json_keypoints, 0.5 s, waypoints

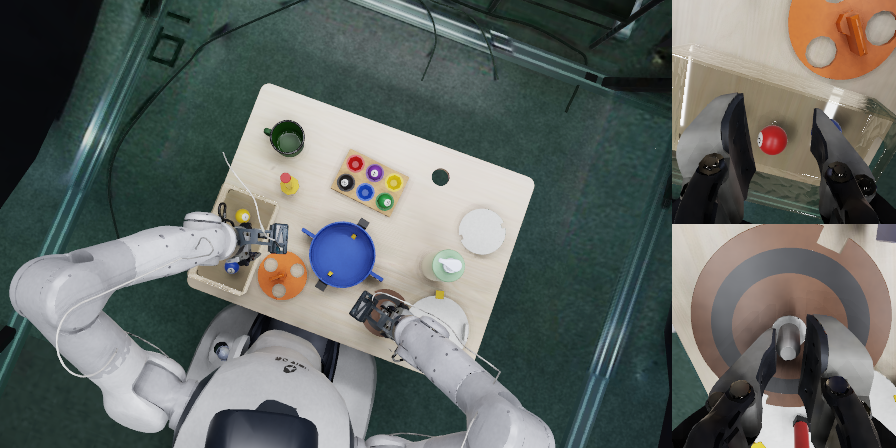R 273 -170 91, 9 29 -95, 97 -26 1, 13. L 325 183 169, 11 -33 -94, -95 -31 0, 34. Camera 334 -13 1535, 8 3 -100, 34 -94 0
{"right": {"points": [262.3, -205.5, 204.8, 257.3, -166.2, 90.3, 289.2, -174.7, 90.7]}, "left": {"points": [312.0, 222.1, 281.4, 299.1, 174.7, 168.6, 350.2, 191.1, 168.7]}}

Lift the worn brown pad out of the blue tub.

{"right": {"points": [234.8, -151.2, 152.5, 238.0, -112.7, 38.4, 256.8, -119.4, 38.5]}, "left": {"points": [312.0, 221.9, 281.1, 298.4, 174.4, 168.4, 350.9, 191.2, 168.4]}}
